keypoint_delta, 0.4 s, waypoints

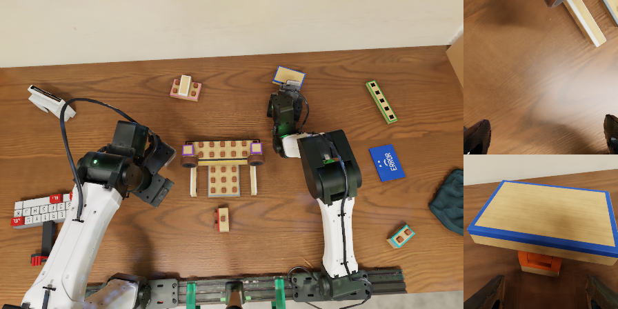R 168 887 546, 17 40 90, 98 0 -19, 55. L -208 729 204, 3 98 20, 83 9 -54, 81. Camera 911, -1 94 35, 100 1 0

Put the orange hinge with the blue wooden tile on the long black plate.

R503510511504501497487502502 L499500500501500501501500501
